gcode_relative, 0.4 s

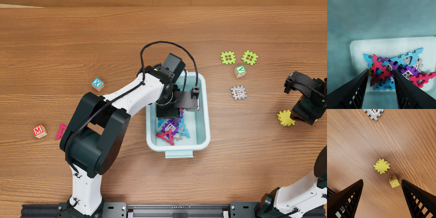R 305 -374 105, 6 10 -99, 77 -63 -2, 77. L 322 7 32, 1 -27 -96, -100 2 -2, 51. Camera 13 33 896, 34 1 -94, 0 -100 -1

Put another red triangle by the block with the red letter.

T1 G91 G1 X0.0 Y0.0 Z0.0 A0.0 B0.0 C0.0 S77.7
T2 G91 G1 X-0.1 Y0.1 Z0.4 A0.0 B0.0 C0.0 S48.4
